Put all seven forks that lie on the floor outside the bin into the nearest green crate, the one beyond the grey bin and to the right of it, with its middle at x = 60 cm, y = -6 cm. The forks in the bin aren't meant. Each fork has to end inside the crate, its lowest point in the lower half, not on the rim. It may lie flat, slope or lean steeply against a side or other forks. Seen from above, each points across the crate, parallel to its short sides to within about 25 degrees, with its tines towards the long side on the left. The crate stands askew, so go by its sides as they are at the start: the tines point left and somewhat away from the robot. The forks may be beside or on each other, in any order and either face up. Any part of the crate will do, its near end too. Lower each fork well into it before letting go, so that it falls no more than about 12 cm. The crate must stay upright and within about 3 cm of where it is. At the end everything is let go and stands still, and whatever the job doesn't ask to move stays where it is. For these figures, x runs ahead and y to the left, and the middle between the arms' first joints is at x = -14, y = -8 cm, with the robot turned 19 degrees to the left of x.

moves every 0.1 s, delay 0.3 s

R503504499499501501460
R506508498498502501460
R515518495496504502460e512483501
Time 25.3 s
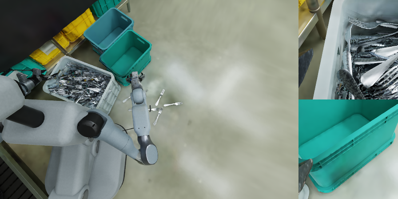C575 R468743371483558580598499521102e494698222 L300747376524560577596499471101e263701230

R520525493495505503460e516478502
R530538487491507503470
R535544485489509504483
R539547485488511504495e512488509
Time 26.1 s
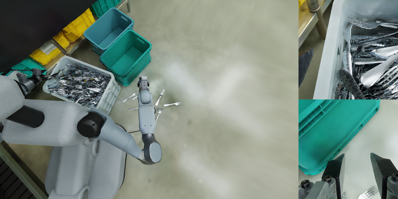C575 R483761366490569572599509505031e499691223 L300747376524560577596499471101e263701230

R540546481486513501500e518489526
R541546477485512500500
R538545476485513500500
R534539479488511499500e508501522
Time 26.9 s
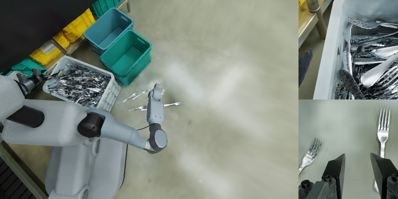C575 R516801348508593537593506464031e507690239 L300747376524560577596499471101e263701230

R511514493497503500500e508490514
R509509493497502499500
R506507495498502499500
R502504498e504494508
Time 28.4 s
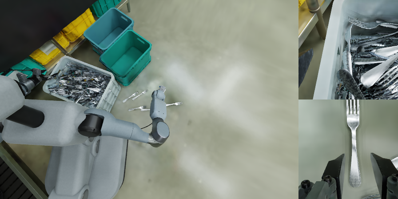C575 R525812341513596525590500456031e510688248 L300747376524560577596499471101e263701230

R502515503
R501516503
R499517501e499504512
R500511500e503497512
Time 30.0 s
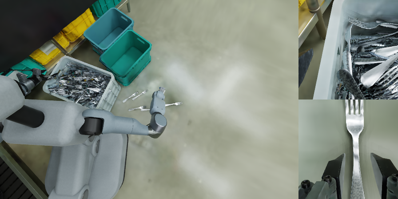C575 R526830345513596525590500455031e508696260 L300747376524560577596499471101e263701230

R498510499
R498508499
R500507499
R501507500
R500509499e500501508
R500508500e501500509
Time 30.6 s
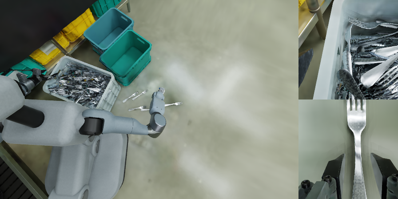C575 R526832345512596525589500455031e507698261 L300747376524560577596499471101e263701230

R501507499
R502506500
R499505500
R500502500500500500470
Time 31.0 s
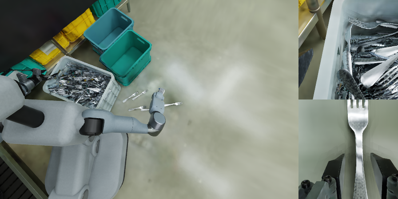C575 R526835345512596525590500455031e507698263 L300747376524560577596499471101e263701230

R500501500500500500470
R500501500500500500482
R500501500500500500492e502497504
R500501500500500500492e502497504
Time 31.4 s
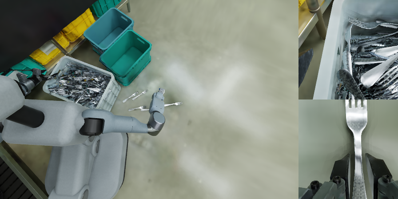C575 R526837345512596525589500455014e506699264 L300747376524560577596499471101e263701230

R499501499499500500492
R499501499
hold
hold
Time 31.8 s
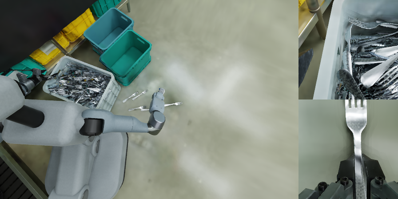C575 R526837345513596525589500455009e507699265 L300747376524560577596499471101e263701230

hold
R500495499
R500489498
R499477502
R496469507500499499492
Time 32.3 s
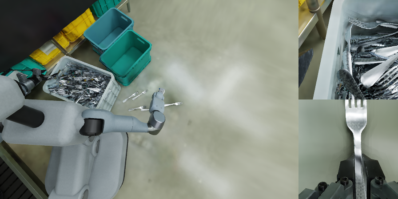C575 R526837345513596525589500455009e507698265 L300747376524560577596499471101e263701230

R486461520502499497492
R476459529502499497492
R467457538503498497492
R467455542504497496492
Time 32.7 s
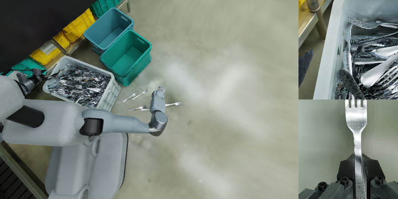C575 R526828346515596524589498454009e510693263 L300747376524560577596499471101e263701230

R465454543505496497492
R465455542505496497492e501497513
R465455541505496497492e500498514
R464455541506495497492
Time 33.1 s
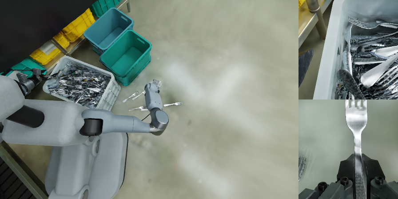C575 R514812359520594527590494456009e511690265 L300747376524560577596499471101e263701230

R462455540507495497492
R461455538507495498492
R462454538507494498492
R463454538508493497492
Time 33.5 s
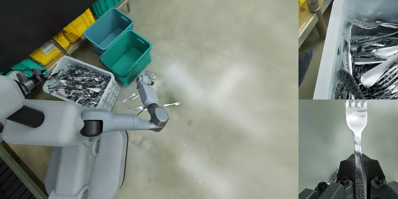C575 R501795374523591534591492460009e511690270 L300747376524560577596499471101e263701230

R462454538508493497492e497501521
R461455537508492498492e497499524
R461456537509491497492
R460458536509491497492
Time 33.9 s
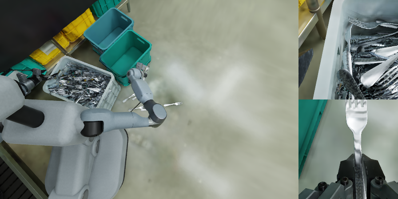C575 R489780387524587543593492466009e509694275 L300747376524560577596499471101e263701230

R457461536509489497492
R458462537509488497492e493496528
R455471536508486497492e494493530
R456476538509485495492
